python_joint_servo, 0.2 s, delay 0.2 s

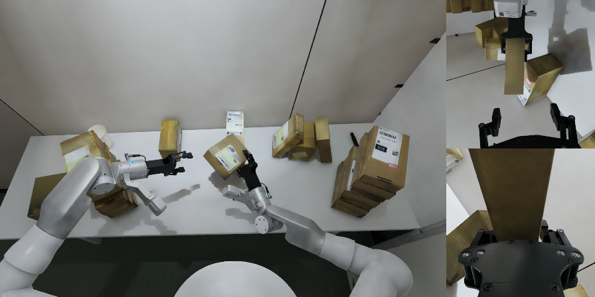R joints 48 37 -80 -103 11 27 -39, 553 -27 182, 93 35 6, 16 -55 82, 47. L joints 69 108 -73 -101 -6 -35 -33, 473 165 296, 40 -76 -52, -22 47 -86, 70. Camera 105 -3 1030, 50 5 -87, 2 -100 -4
right.servo_j([0.837, 0.642, -1.404, -1.791, 0.193, 0.476, -0.681])
right.gripper.move(0.047)
left.servo_j([1.205, 1.877, -1.280, -1.766, -0.111, -0.604, -0.574])
left.gripper.move(0.070)

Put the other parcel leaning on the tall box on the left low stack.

right.servo_j([0.877, 0.656, -1.438, -1.793, 0.151, 0.439, -0.626])
right.gripper.move(0.001)
left.servo_j([1.228, 1.914, -1.276, -1.771, -0.067, -0.581, -0.523])
left.gripper.move(0.071)
